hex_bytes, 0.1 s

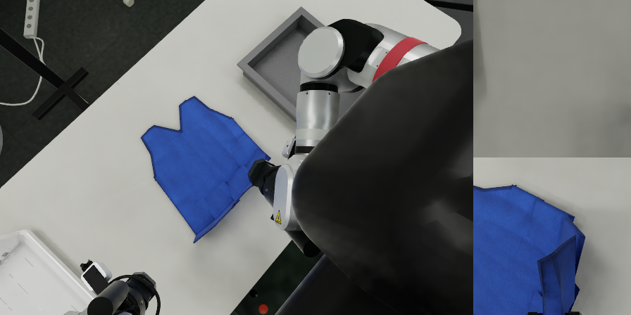R 70 758 144, -23 86 45, 85 40 -34, 12. L -222 736 -130, -11 99 10, 66 0 75, 32. Camera 922, 0 97 24, 100 0 0

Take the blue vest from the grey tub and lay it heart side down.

7F69668B57CC79D8BCFFF800800800800800800A77
